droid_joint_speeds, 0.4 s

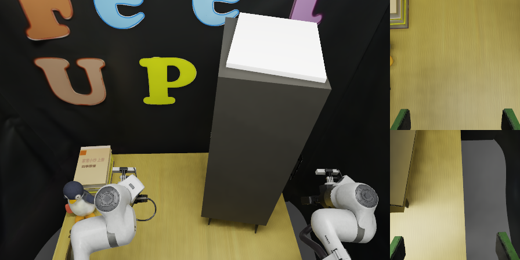R joints -3 -64 -7 -161 -4 125 -5, 345 -372 402, 47 -1 -88, 1 -100 2, 91. L joints 5 -63 7 -159 1 127 11, 353 379 421, 51 -1 -86, 1 -100 1, 91. Camera -246 191 1418, 70 -6 -71, -4 -100 4

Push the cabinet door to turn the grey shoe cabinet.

[0.04, 0.13, -0.12, 0.31, 0.19, -0.26, 0.05, 0.49, 0.00, 0.00, 0.00, 0.00, 0.00, 0.00, 0.00, 0.00]
